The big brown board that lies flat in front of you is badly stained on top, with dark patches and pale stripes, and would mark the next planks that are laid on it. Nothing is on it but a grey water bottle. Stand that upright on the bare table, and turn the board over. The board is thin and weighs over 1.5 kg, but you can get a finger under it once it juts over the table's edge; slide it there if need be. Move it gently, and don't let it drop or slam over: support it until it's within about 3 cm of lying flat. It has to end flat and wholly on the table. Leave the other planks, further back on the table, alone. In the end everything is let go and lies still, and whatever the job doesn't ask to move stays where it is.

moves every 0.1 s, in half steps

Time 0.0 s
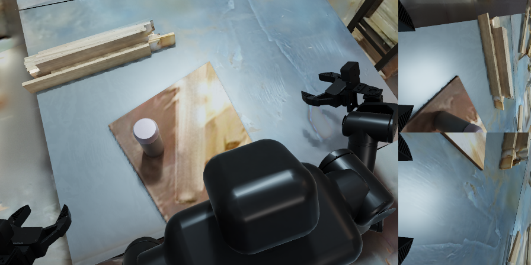C569 R598723378444557560573500569094e616714264 L404694271501560580600497500095e455683165

R471498490500494502500
R444498482502488502500
R408498469501480504500
R389496463501476504500e504496482
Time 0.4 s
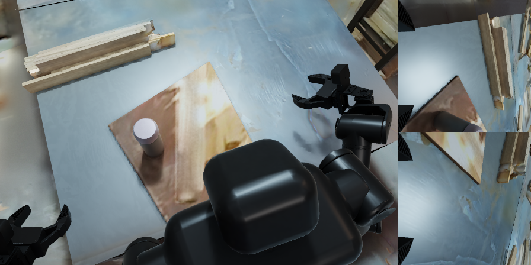C569 R586722374437555555566501575094e614714262 L404694271501560580600497500095e455683165

R374494457501472506500e508494483
R373496453501470504500
R369496452501470504500
R369494452503472505500
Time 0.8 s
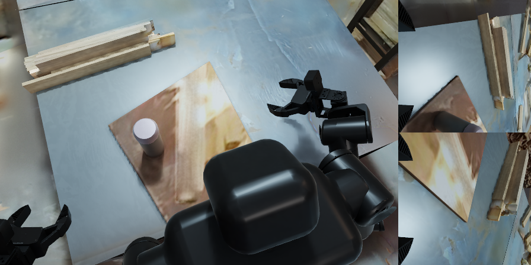C569 R563721366427553543552502586094e614714261 L404694271501560580600497500095e455683165

R371492453503472505500
R371488451503470507500e509498524
R371488451501470506500e512498533
R374490447501470504500
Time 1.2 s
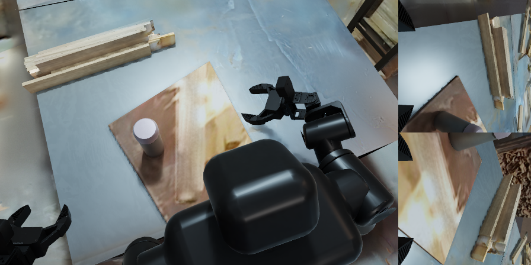C569 R535719355417549526532503595094e614715266 L404694271501560580600497500095e455683165

R370488446503470507500
R373488445503472505500
R375488445503472505500
R375486443503470505500
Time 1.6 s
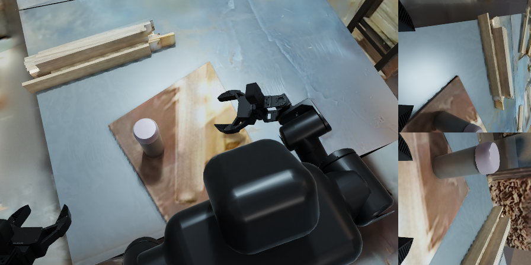C569 R512717346412545512515502599094e609717274 L404694271501560580600497500095e455683165

R378488446501470504500
R378488446501472506500
R392488451501476506500e458500557
R407490456501478504500e462496553
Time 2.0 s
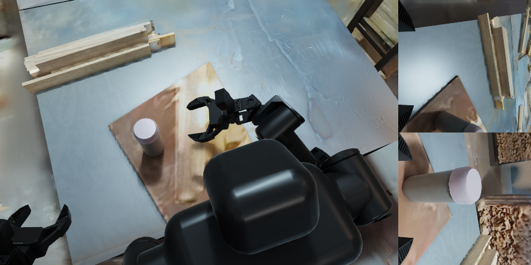C569 R489714335409541495496501600094e600718285 L404694271501560580600497500095e455683165

R435494470502484500500
R450494477502488502500
R476498489
R493500496
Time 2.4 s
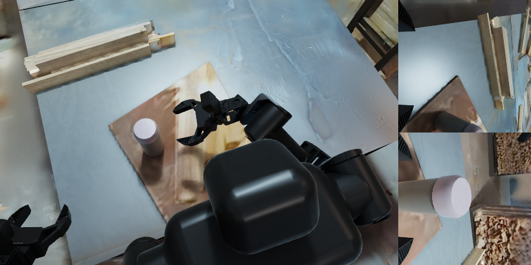C569 R479713330409540488487500599094e595717290 L404694271501560580600497500095e455683165

hold
hold
R472512496
R447522491
R428532485
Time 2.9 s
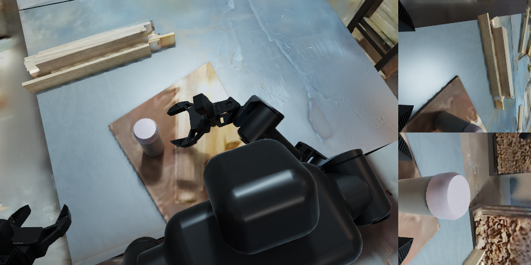C569 R474716330409540488487500599094e592718290 L404694271501560580600497500095e455683165

R421534486500500498500
R427532487e466494524
R437526489e476492528
R454524495
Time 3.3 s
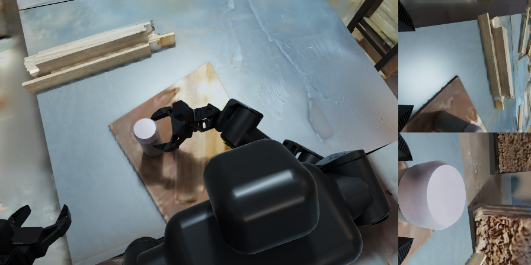C569 R459722328410541489487500599094e584717294 L404694271501560580600497500095e455683165

R459520491
R477510495500500500464
R492504498500500500464e503496513
R500500500500500500468e508496512
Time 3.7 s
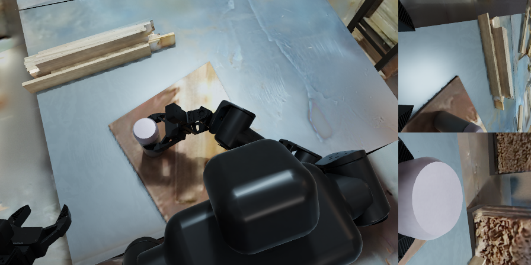C569 R454724327409541488487500599073e581717295 L404694271501560580600497500095e455683165

R502502502502500498483
R501504504500502498488
R501504504500502500488
R502504502500500500488
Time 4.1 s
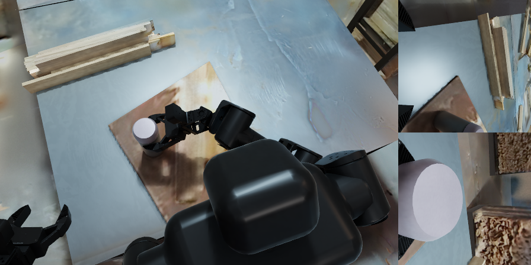C569 R454724327409541488487500599071e581717295 L404694271501560580600497500095e455683165

R502504502
R502504502
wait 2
R502480500
R502458500
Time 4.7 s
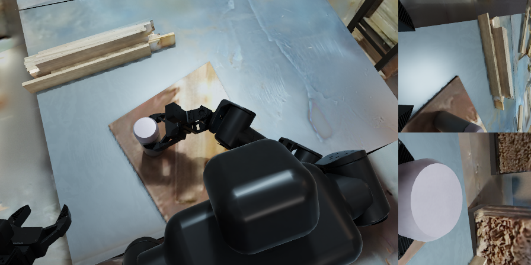C569 R455723327410542488488501599071e581716297 L404694271501560580600497500095e455683165

R498436500
R493418496503498507490e489482541
R489434494503498507490e495486532
R493464494505498505490
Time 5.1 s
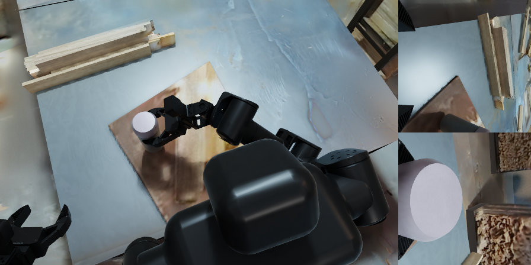C569 R455715328410543489489501599071e580714301 L404694271501560580600497500095e455683165

R494480491
R494480491501496506490
R494478491501496506490
R494480491
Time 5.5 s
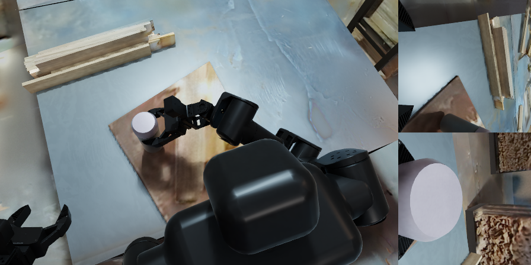C569 R455715328410542489488501599071e580714301 L404694271501560580600497500095e455683165

R495484493
R495488495
R496492497
R498496498
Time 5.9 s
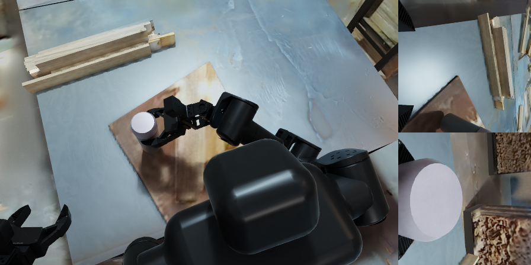C569 R455713327410541488487500599071e580714301 L404694271501560580600497500095e455683166

hold
hold
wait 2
R525500515500506500490 L506506530496504499500
R551500529500512500490 L512514558491510496500
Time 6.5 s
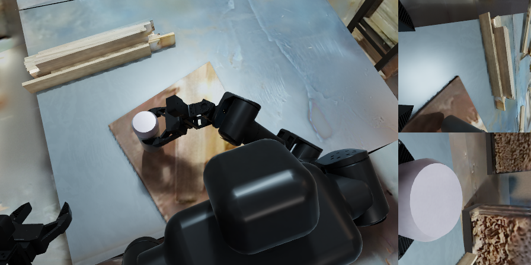C569 R457712328409540490489500599071e583714300 L405695275503561579600496499095e450682168

R582504550500520498490 L524518593487518495500
R598504557500522498490e575504481 L524524611485518493500
R611504566500524498490e583500476 L529526627483522492500
R616506569500526498490 L528526630481522492500
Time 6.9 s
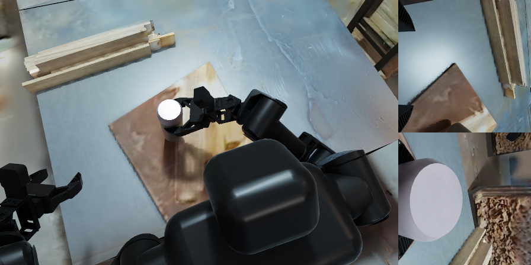C569 R477712340409541504504500600071e596715296 L410701297516570570599491487095e425676185

R618504570500528498490 L532528629483522492500e383410609
R619504568500526498490 L533532627483520492500e401374604
R621504568500526500490 L535542618481516492500
R621504568500526500490 L534544611483514494500
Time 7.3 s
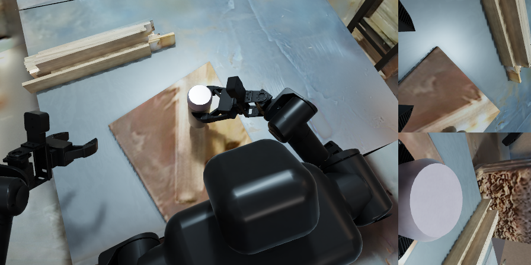C569 R497712352410540518520500598071e608715288 L418705321529574561595484475095e406655205

R621506568498528498490 L535550607484514497500
R621504568500526498490 L540560602484514497500
R621504568500526498490 L555566601485512495500
R621506568500526498490 L562562603489512496500
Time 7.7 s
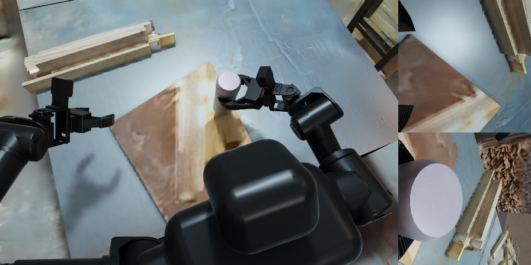C569 R524712367416540536539500592071e616713279 L429714346538578550591477467095e407626241

R621508568498526498490 L571558603493512494500
R623508568498528500490 L575558601495510495500
R622506570498528500490e504500482 L580558596497508493500
R621506568498526500490 L585556593499508494500
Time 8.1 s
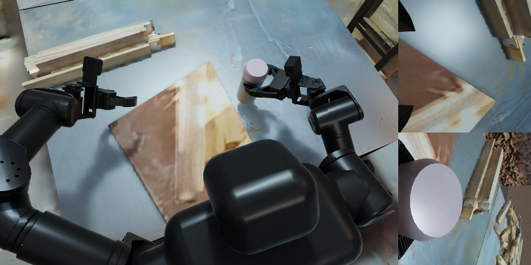C569 R547712380423541550555500584071e619712275 L445725367544577546588473461095e416630268

R622504570500528498490 L588560588499506494500
R623504568500528498490 L592558587501504494500
R610516560498524498490 L583552572501504494500e557568569
R599524555500520500490 L573546562503504495500e554566556
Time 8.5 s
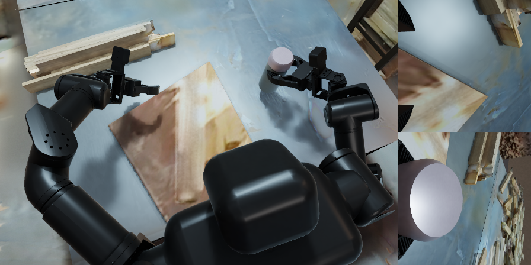C569 R569714393433541562568500573071e619712275 L462735383549575545585470457095e428641284

R560542535500512500490 L551534547
R531558517498508498490 L540526533
R508560502 L517512518
R504554501 L507504506
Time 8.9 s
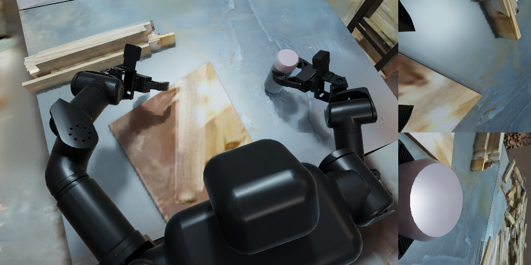C569 R575722396436541565571500570071e619713273 L468739388550574545585470457095e434647289

R502540500
R502532498
R502518500498500500525
R502510500498500500525
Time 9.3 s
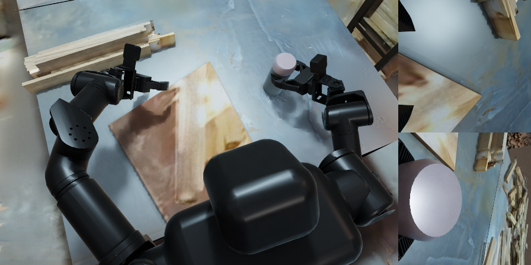C569 R575726396436540565571500570079e618713272 L468739389550574545585469457095e434648289

R504508501498500500521
R504512499498500500510
R504514499
R505514497
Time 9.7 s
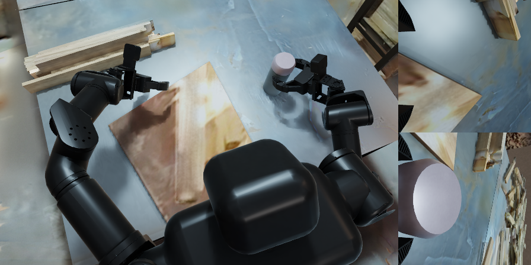C569 R575726396436540565571499570095e618713272 L468739389550574545585469457095e434648289

R503512496
R502508498
R502504500
hold
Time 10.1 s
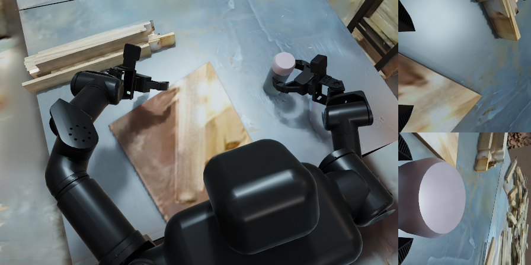C569 R575727396436541565571500570095e618713272 L468739389550574545585469457095e434648289

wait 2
R516494483
R534488466
R553480450
R562476439
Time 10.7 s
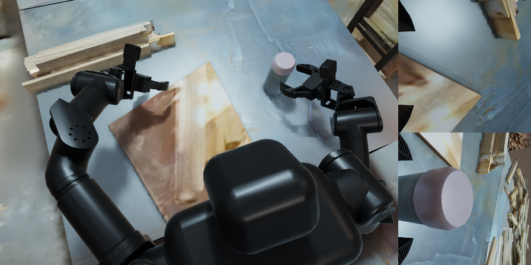C569 R582725388436541565571500571095e621711265 L468739389550574545585469457095e434648289

R561476443
R554478448
R541484461 Le496510497
R530488472e519482467 Le495510497
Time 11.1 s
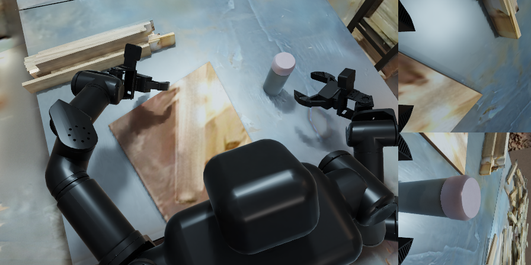C569 R592722379436541565571500570095e623709256 L469739388550574545585469456095e434648289

R515492485e516486483
R507496495 L496500501
R500494500
R500494502
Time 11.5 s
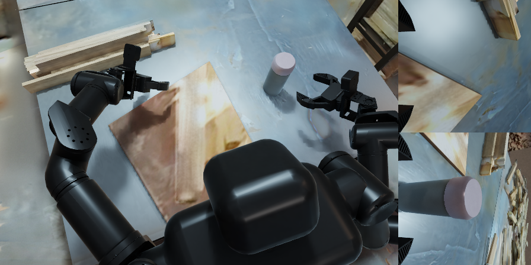C569 R593722378436541565571500570095e625707254 L468739389550574545585469457095e433649289

R500496502
R500496502
hold
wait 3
L503526495501498496500
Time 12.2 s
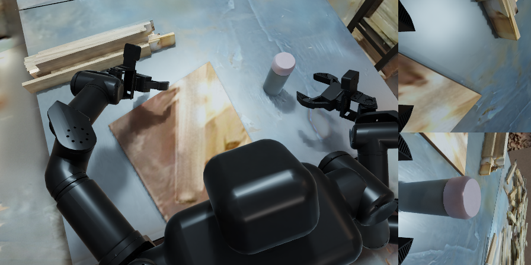C569 R593721378436541565571500570095e625707254 L468739389550574545585469457095e433649289

L508552489499496494500
L509570486497496493500
L508566489
L510552490
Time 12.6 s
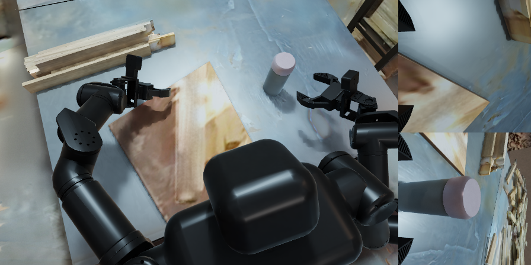C569 R593721378436541565571500570095e625707254 L469751387551572546585466459095e434657289

L511542486
L516522481
L522510474
L530500463
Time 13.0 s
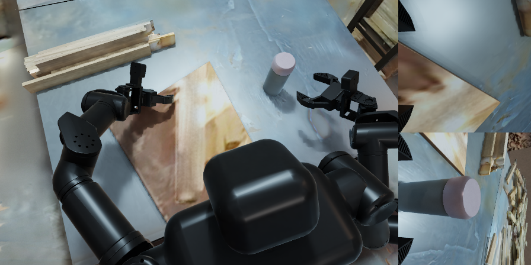C569 R593721378436541565571500570095e625707254 L472756383551573546585466459095e433659288

L535494458e465494472
L537494459e469498473
L543496462499502494500
L526476485
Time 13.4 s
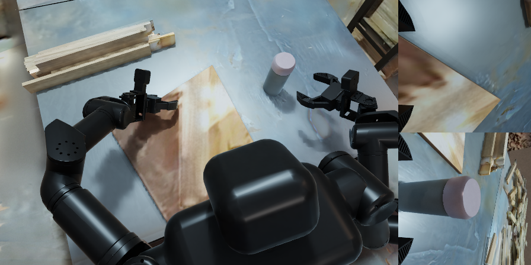C569 R593721378436541565571500570095e625707254 L476755377550572547585467460095e427658283

L505456507
L494422499508504502500
L490404478515504505500
L491422433527508510500
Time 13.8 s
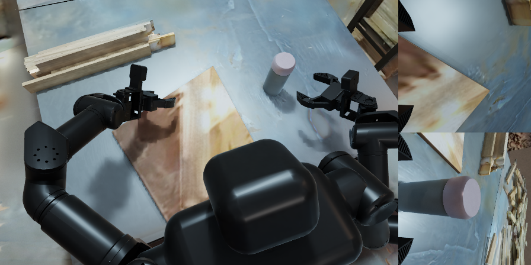C569 R593721378436541565571500570095e625707254 L474741374549570551585473455095e420650275

L495448405534512513500
L496474372536514514492
L497472369540514514492
L497474369538514514491
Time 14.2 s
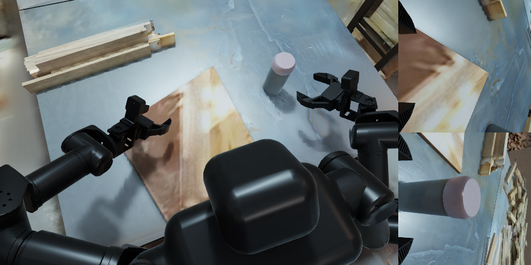C569 R593721378436541565571500570095e625707254 L471735354546561564583495445090e407648253

L497474375536514514494
L498476383534512513494
L497480387532510513500e498528354
L500482392530508514495e511528357
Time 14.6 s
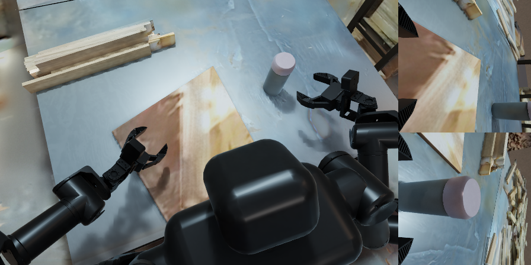C569 R593721378436541565571500570095e625707254 L468729328546547575576524439082e403652221

L502488392527508516500
L507492395525508515495
L509496396523506517500
L512500392522506521494
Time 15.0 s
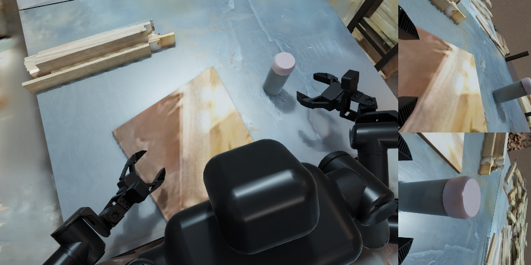C569 R593721378436541565571500570095e625707254 L469728307544538581566547442078e411656194

L515502391522508521500
L515506387522506523494
L514510382521504527500
L517514381519504528494
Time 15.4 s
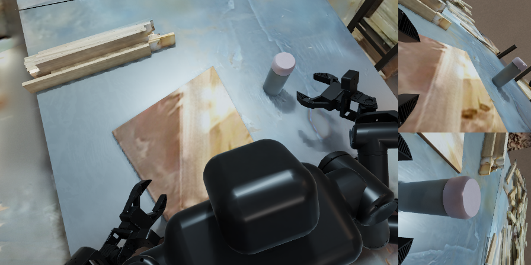C569 R593721378436541565571500570095e625707254 L471728285541532585551569449072e425652174

L519514381518504530500
L522518384518502530494
L524520386516502530500
L526520387514500530494
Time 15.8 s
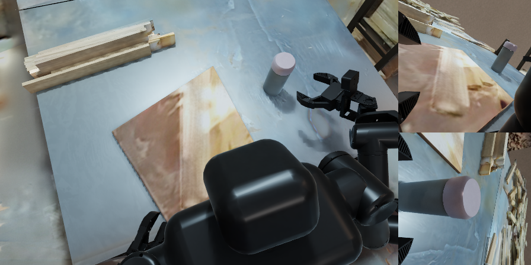C569 R593721378436541565571500570095e625707254 L476731262537528589531586460066e440645163

L526520387514500531500
L528524385513498533494
L530526386515498534500
L530526396512498531495
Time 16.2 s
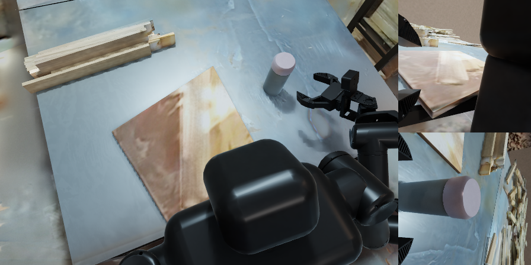C569 R593721378436541565571500570095e625707254 L481735239530525592507596471060e457639156

L527526410511498527500e580496480
L520518435508496520500e562502486
L512514453505496515500
L508506479503500507500
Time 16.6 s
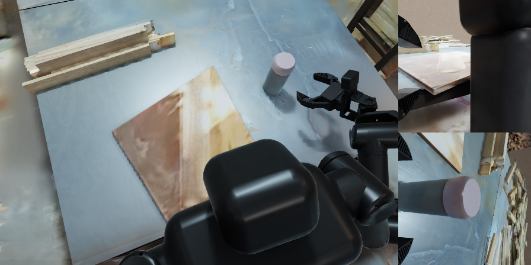C569 R593721378436541565571500570095e625707254 L484738227526524593494597477058e467639153

L503504495
hold
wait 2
L507526518511498496500
L510550533522498494500
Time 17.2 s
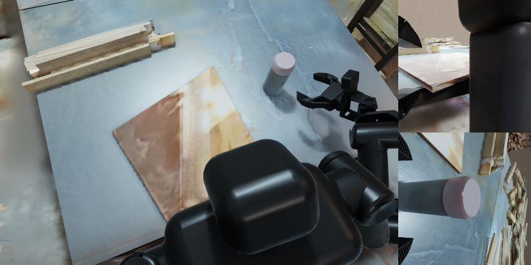C569 R593721378436541565571500570095e625707254 L485740226526522594495598479058e468642153

L514572552530498494494
L514584560532496492494
L518562571524496493492
L519536577513498497495
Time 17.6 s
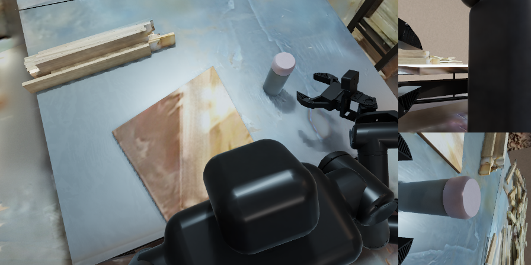C569 R593721378436541565571500570095e625707254 L488754237524502597500600498052e472669156

L518512571506500499492
L517502565502500498494
L516496552502500498491
L512496541502500498494
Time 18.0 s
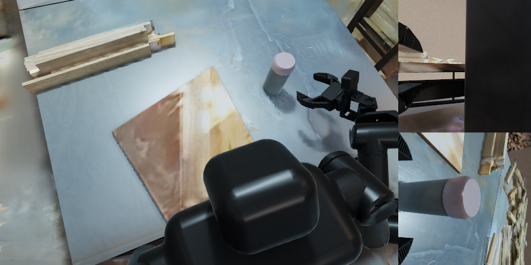C569 R593721378436541565571500570095e625707254 L491756250524500597500600500043e474676158

L507498524500500500460e493508505
L504496511500500500460e491502502
L504496503500500500468
L502500500500500500486
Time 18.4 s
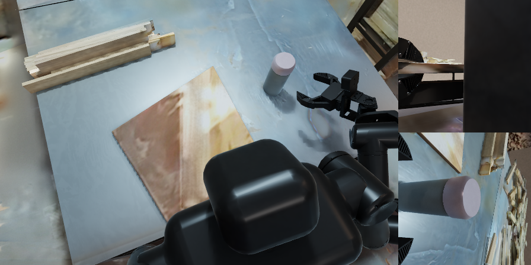C569 R593721378436541565571500570095e625707254 L491755252524500597500600500014e473677159

L502500500500500500486
L502500500500500500486
L502486500498500498490
L502474500496500497490
L500452502495500495490
L499440504493502494490
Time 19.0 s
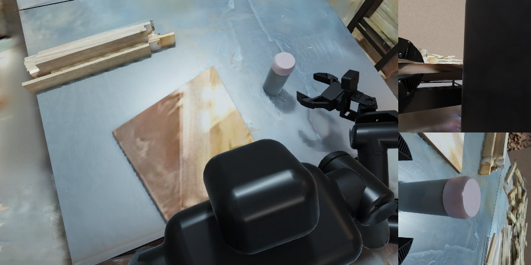C569 R593721378436541565571500570095e625707254 L492750252524504597502600495014e472671157

L498438510493502494490
L500440512493500494490
L500458510
L498478508
